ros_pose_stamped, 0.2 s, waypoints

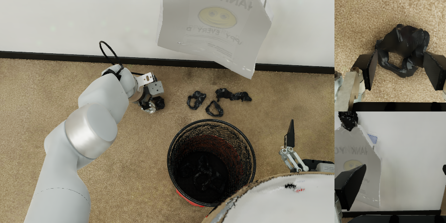R 347 -232 508, 100 -7 5, -7 -100 2, 98. L 577 127 13, 17 -32 -93, -94 -33 -6, 57. Camera 115 65 1180, 34 1 -94, 4 -100 0
right_pose: {position: {x: 0.3468, y: -0.2318, z: 0.5085}, orientation: {x: 0.688, y: -0.017, z: 0.725, w: 0.031}}
right_gripper: {position: 0.0976}
left_pose: {position: {x: 0.5765, y: 0.1274, z: 0.0125}, orientation: {x: 0.797, y: -0.575, z: 0.166, w: 0.082}}
left_gripper: {position: 0.0567}

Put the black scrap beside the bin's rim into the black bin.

left_pose: {position: {x: 0.5739, y: 0.1286, z: 0.0191}, orientation: {x: 0.798, y: -0.575, z: 0.162, w: 0.084}}
left_gripper: {position: 0.0161}
